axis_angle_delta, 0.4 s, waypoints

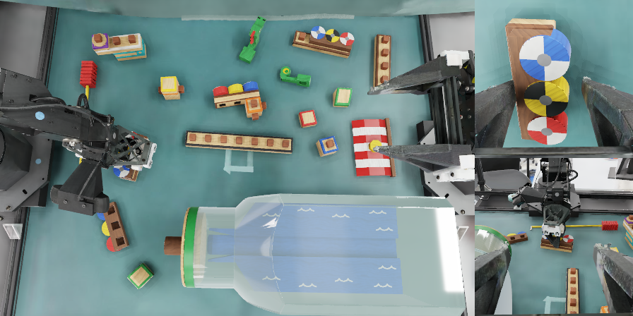R 2 -177 295, -1 100 -9, 100 1 4, 65. L 15 224 28, 2 0 -100, 21 98 1, 49. Camera -126 4 667, 21 -1 -98, 1 -100 1

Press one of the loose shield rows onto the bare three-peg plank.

right position: 0.0 0.0 0.0; rotation: 0.93 0.36 0.01 0.1
left position: -0.2 0.1 1.9; rotation: 0.82 0.04 0.58 0.6; gripper: 4.9
